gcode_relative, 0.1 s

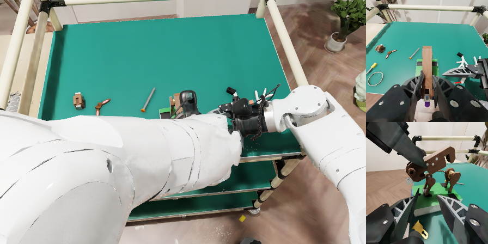R 541 -80 93, 11 90 -42, 99 -13 0, 48. L 533 -29 148, 65 7 -76, 10 -100 0, 20. Camera 179 6 746, 51 -5 -86, -9 -100 1

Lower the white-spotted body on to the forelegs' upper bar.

T1 G91 G1 X0.0 Y0.0 Z0.0 A0.0 B0.0 C0.0 S47.9
T2 G91 G1 X1.6 Y0.1 Z-0.8 A0.0 B0.0 C0.0 S0.0
